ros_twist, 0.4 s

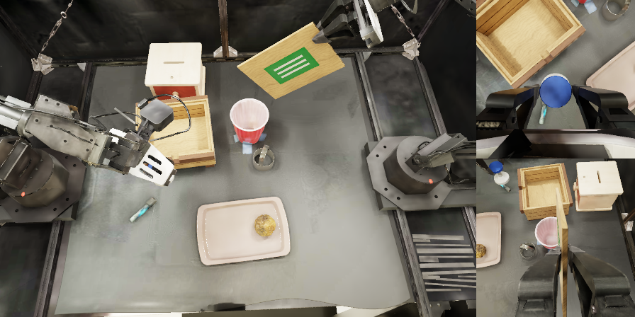R 168 -193 344, -1 79 -62, 100 0 -1, 5. L -22 143 172, 30 -20 -93, -56 -83 0, 44. Camera -319 -28 818, 43 0 -90, -3 -100 -1

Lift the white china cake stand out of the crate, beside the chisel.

right_twist: {linear: {x: 0.000, y: 0.000, z: 0.000}, angular: {x: 0.00, y: 0.00, z: 0.00}}
right_gripper: {position: 0.000}
left_twist: {linear: {x: -0.054, y: -0.004, z: -0.086}, angular: {x: -0.01, y: 0.00, z: 0.00}}
left_gripper: {position: 0.028}
